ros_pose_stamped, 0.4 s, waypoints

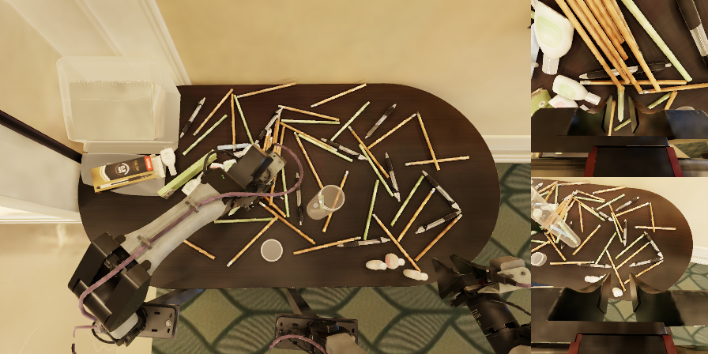R 202 -472 169, 87 25 -43, 27 -96 -1, 37. L 341 -27 17, 25 -22 -94, -65 -76 0, 33. Camera 195 -85 822, 24 2 -97, 8 -100 0
right_pose: {position: {x: 0.2021, y: -0.4717, z: 0.1691}, orientation: {x: -0.839, y: -0.109, z: -0.527, w: 0.077}}
right_gripper: {position: 0.0368}
left_pose: {position: {x: 0.3409, y: -0.0268, z: 0.0170}, orientation: {x: 0.925, y: -0.339, z: 0.158, w: 0.061}}
left_gripper: {position: 0.0332}

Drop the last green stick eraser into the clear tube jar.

right_pose: {position: {x: 0.2015, y: -0.4720, z: 0.1688}, orientation: {x: -0.840, y: -0.110, z: -0.526, w: 0.077}}
right_gripper: {position: 0.0372}
left_pose: {position: {x: 0.3455, y: -0.0308, z: 0.0155}, orientation: {x: 0.925, y: -0.340, z: 0.159, w: 0.063}}
left_gripper: {position: 0.0000}
